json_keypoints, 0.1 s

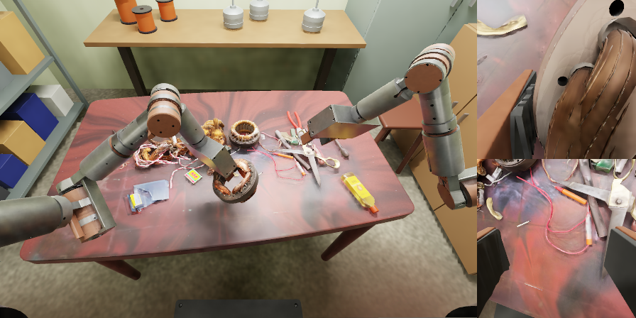R 592 -218 185, 29 38 -88, 26 -92 -31, 60. L 527 39 113, 0 -37 -93, -70 -67 26, 33. Base. Head 0 52. Camera 156 -2 660, 61 0 -79, 0 -100 0
{"right": {"points": [557.0, -263.4, 290.3, 581.7, -181.2, 197.3, 602.2, -254.8, 172.4]}, "left": {"points": [527.4, 83.0, 224.6, 508.6, 21.4, 119.9, 545.8, 56.9, 105.9]}, "base": [0.0, 0.0, 0.000], "head": [-0.001, 0.906]}

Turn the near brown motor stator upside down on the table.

{"right": {"points": [580.9, -262.2, 285.9, 607.1, -197.5, 180.5, 620.9, -274.6, 166.7]}, "left": {"points": [530.7, 65.0, 220.8, 523.3, 36.0, 104.2, 537.3, 50.1, 101.5]}, "base": [-0.1, 0.0, 0.000]}
